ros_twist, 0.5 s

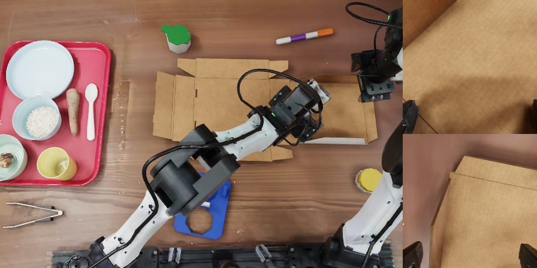R 415 -360 77, 10 2 -99, -99 -11 -10, 76. L 370 -226 16, 41 -54 -74, -80 -60 0, 90. Camera 45 44 905, 29 0 -96, -2 -100 -1

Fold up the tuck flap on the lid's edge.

right_twist: {linear: {x: -0.016, y: -0.051, z: 0.002}, angular: {x: 0.12, y: 0.06, z: 0.67}}
right_gripper: {position: 0.065}
left_twist: {linear: {x: 0.000, y: 0.000, z: 0.000}, angular: {x: 0.00, y: -0.01, z: 0.00}}
left_gripper: {position: 0.090}
